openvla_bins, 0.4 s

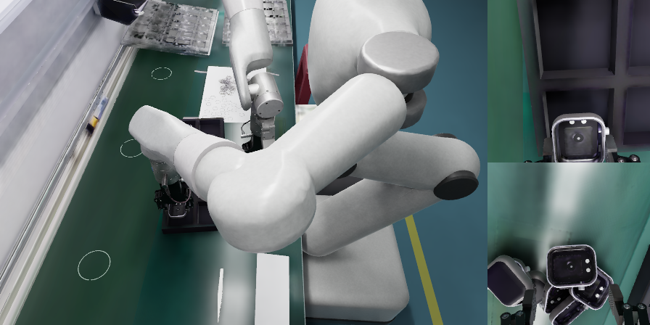R 40 -13 978, -2 52 85, -98 17 -13, 64. L -166 113 886, -1 64 77, 100 -5 5, 43. Camera 818, 0 -64 -77

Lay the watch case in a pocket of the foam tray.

126 134 144 121 125 128 234 129 134 138 127 128 126 104
